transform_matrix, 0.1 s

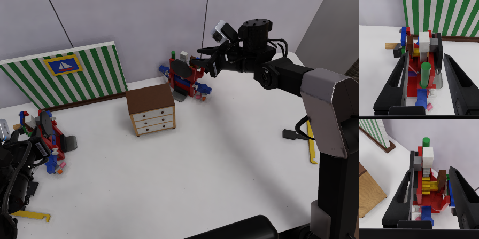R 544 -158 180, 68 65 -34, 69 -72 0, 40. L 405 307 180, 94 7 -35, 7 -100 0, 39. Camera 58 25 663, 51 -13 -85, -26 -97 0
right matrix: 0.249 0.689 0.681 0.544 0.232 -0.725 0.649 -0.158 0.940 -0.003 -0.341 0.180; gripper: 0.040
left matrix: 0.346 0.071 0.935 0.405 0.024 -0.997 0.066 0.307 0.938 0.000 -0.347 0.180; gripper: 0.039

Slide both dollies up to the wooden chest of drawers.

right matrix: 0.251 0.689 0.679 0.544 0.229 -0.724 0.650 -0.155 0.940 -0.008 -0.340 0.180
left matrix: 0.345 0.068 0.936 0.406 0.021 -0.998 0.065 0.307 0.938 -0.003 -0.346 0.180; gripper: 0.040
